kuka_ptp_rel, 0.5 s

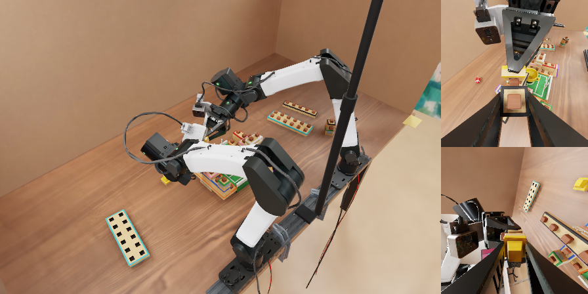R joints 34 111 83 -11 -59 46, 320 137 232, -15 93 -32, 19 -29 -94, 31. L joints 13 76 51 -38 60 63, 303 177 217, 43 -79 -44, -89 -46 -5, 31. Camera -251 601 912, 52 -48 -70, -68 -73 0

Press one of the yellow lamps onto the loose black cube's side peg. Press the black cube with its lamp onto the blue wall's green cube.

R: PTP_REL {A1 0.36, A2 -0.26, A3 -0.36, A4 0.54, A5 0.18, A6 0.43}
R: GRIP(18.6)
L: PTP_REL {A1 0.00, A2 0.00, A3 0.00, A4 0.00, A5 0.52, A6 0.01}
L: GRIP(19.1)
